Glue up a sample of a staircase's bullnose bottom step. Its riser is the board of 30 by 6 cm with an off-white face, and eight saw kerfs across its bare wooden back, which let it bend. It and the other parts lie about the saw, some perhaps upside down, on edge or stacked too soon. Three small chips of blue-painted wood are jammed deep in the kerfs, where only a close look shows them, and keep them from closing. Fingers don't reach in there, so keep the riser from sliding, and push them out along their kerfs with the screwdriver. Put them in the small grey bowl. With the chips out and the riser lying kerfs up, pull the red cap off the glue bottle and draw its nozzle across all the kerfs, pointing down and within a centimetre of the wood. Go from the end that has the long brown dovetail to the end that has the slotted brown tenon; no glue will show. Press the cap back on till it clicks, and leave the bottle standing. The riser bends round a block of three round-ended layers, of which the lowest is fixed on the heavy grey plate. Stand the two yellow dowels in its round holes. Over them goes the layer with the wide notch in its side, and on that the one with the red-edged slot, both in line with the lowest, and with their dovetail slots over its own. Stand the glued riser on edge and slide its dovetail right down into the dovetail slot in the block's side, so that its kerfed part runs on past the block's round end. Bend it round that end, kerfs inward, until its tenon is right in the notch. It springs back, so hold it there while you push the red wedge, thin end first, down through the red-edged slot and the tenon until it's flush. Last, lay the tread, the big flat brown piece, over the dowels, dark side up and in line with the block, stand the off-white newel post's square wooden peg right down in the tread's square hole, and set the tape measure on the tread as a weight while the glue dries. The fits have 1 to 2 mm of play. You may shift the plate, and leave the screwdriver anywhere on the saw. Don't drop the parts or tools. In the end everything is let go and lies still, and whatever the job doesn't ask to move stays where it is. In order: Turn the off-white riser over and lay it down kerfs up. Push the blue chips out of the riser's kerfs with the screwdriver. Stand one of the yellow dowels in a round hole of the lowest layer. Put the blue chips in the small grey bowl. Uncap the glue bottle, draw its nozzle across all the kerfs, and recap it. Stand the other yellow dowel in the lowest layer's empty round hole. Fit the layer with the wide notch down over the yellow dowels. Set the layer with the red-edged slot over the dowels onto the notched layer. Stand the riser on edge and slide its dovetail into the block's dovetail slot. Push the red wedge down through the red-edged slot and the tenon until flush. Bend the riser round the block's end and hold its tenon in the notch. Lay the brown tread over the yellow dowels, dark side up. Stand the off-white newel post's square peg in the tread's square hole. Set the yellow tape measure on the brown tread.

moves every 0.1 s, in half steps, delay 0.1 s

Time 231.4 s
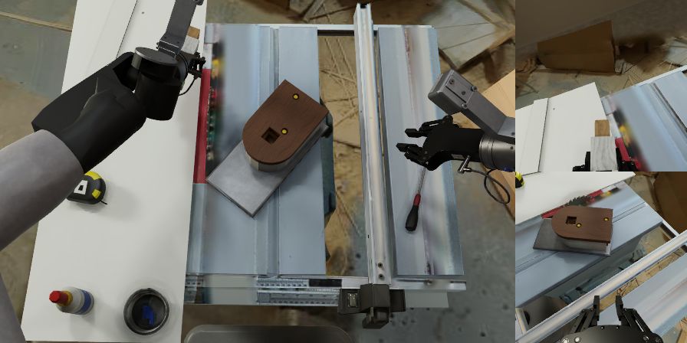C571 R561692329445575537557500582022e628623233 L467703379504576565593521469034e422626274

L515454485505532520490
L517454485505532520490
L515458485503532522490
L517458485505532522490
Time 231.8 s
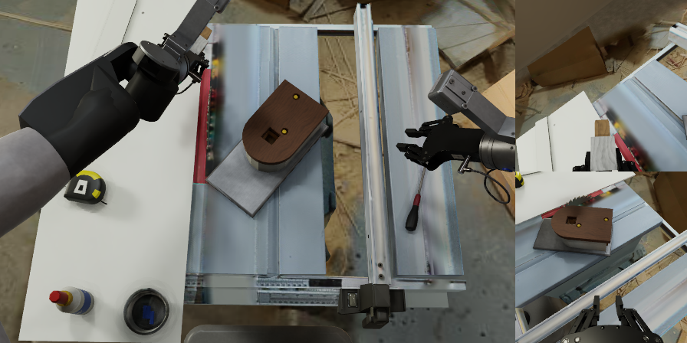C571 R561692329445575537557500582022e628623233 L471695376508576565578535449034e420618272

L517464485505532520490
L517472483505532520490
L513478485507532520490
L517484483507532520490
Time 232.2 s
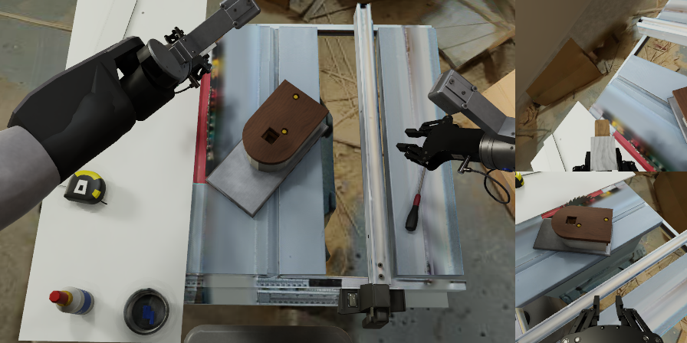C571 R561692329445575537557500582022e628623233 L474689373512575565557548434034e420611270

L515492483507530522490
L519494485507532522490e494494494
L519496483505532520490e492498494
L519498483505530518490
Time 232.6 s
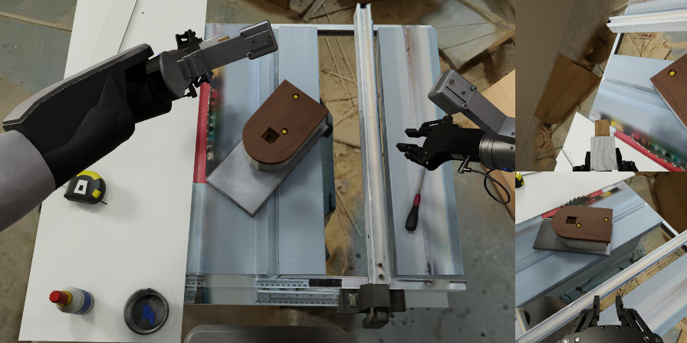C571 R561692329445575537557500582022e628623233 L478688370516574565532559425034e420608269

L519498483507532520490
L519496483509532520490
L517496483509532520490e490500494
L517496483509532520490e486506495
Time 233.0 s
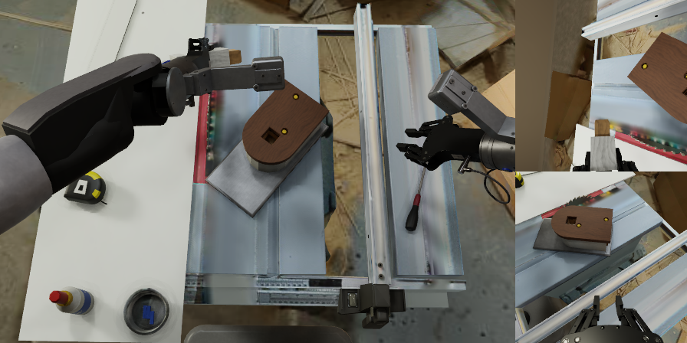C571 R561692329445575537557500582022e628623233 L481688366520574565505565424034e420605268

L521498483507530518490
L521500481507532520490
L519496483511532520490e492500494
L517496483511530520490e486506495
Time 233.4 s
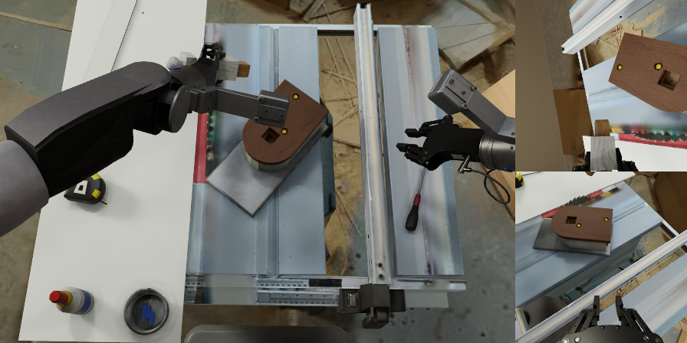C571 R561692329445575537557500582022e628623233 L484688363524573564477569431034e419605267

L521500481509530518490
L521500481509532520490
L517496481511530520490
L519496483511530520490e488508497
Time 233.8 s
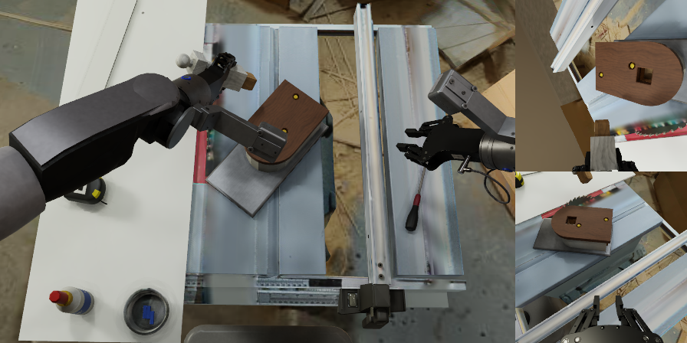C571 R561692329445575537557500582022e628623233 L488688360528572564453568444034e418604266

L519496483511532520490e482516497
L521498481511530516490
L521500481511530518490
L519498481513530519490
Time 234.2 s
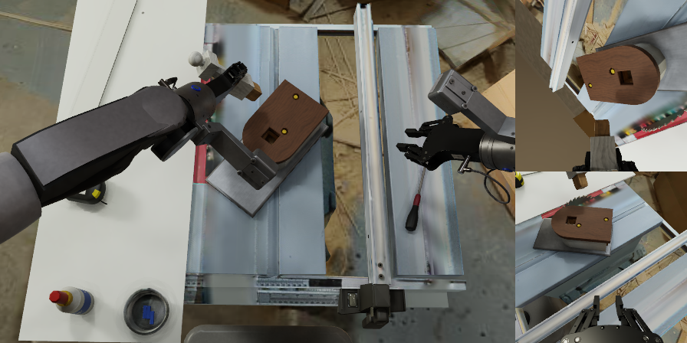C571 R561692329445575537557500582022e628623233 L491688356532571563432564463034e416605265

L519496483515530519490e490510498
L519498483513530519490e484518499
L521504481511530518490
L521506481513530517490
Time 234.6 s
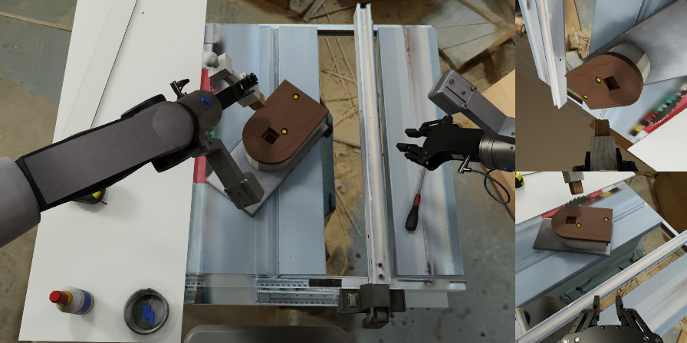C571 R561692329445575537557500582022e628623233 L495688353535569563418555486034e416605265

L519508481515530519490
L519510481515530519490e492516502
L519512481515530519490e488524503
L519514481513528515490
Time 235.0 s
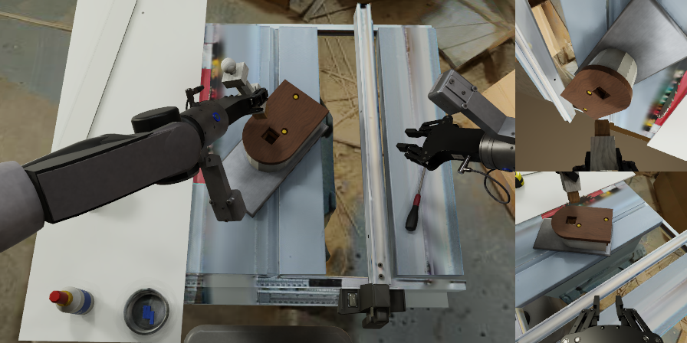C571 R561692329445575537557500582022e628623233 L498690350539568562410541511034e416605265

L521514479513530517490
L519514479515530519490
L519508481517528519490e494516502
L519508481517528519490e490522502
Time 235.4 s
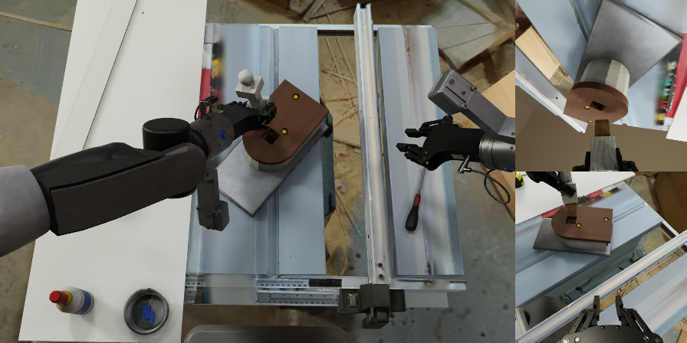C571 R561692329445575537557500582022e628623233 L502693346543567561410526534034e417606266

L513506487506516508490
L513506487506514508490
L514502489511518512490
L513504487511518512490e492514500
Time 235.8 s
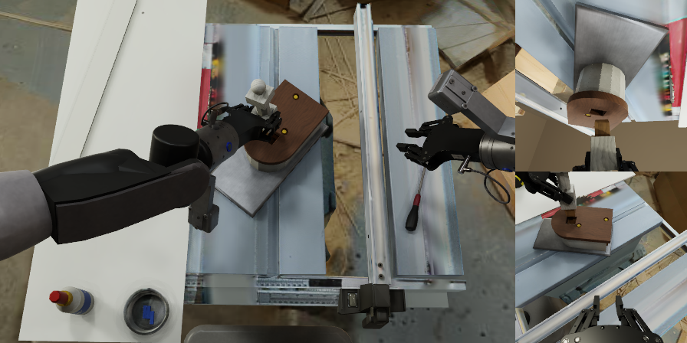C571 R561692329445575537557500582022e628623233 L504694344545566560414514548034e416609267

L508500494506510506490e486522499
L508502492504510504490
L510502490508514508490
L511504487508516510490
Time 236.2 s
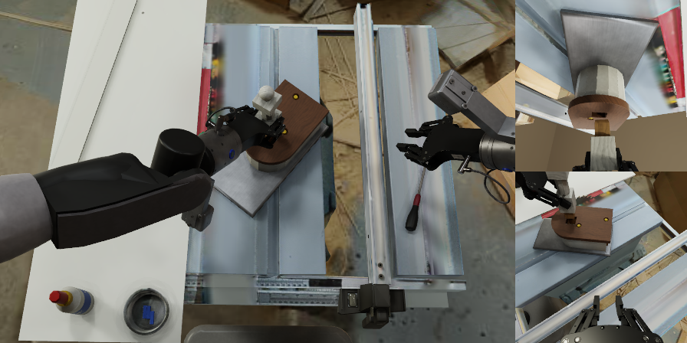C571 R561692329445575537557500582022e628623233 L506695342547565560418506557034e415611267

L512502489506514508490
L508498496504508504490e494512500
L504498498e490514500
hold
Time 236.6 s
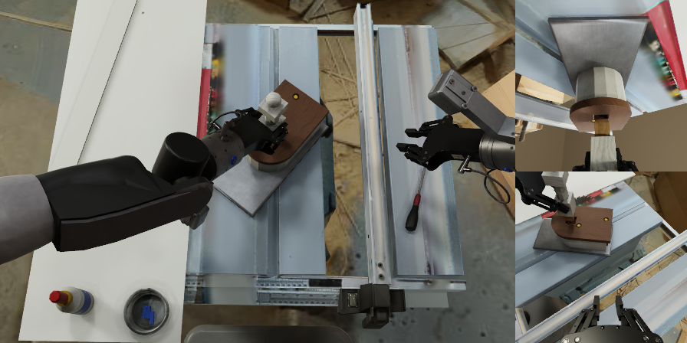C571 R561692329445575537557500582022e628623233 L507695341548565559423500563034e415611267

hold
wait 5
L498508500
L498516502
L498522502
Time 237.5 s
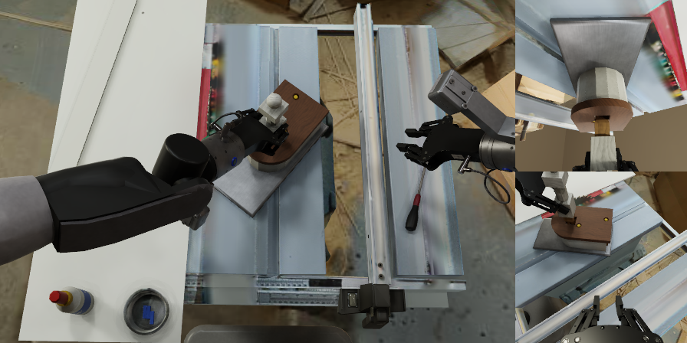C571 R561692329445575537557500582022e628623233 L507696341549565559423500564034e415612267

L500524502
L500516500e496522504
L500514500e494522502
L500514502
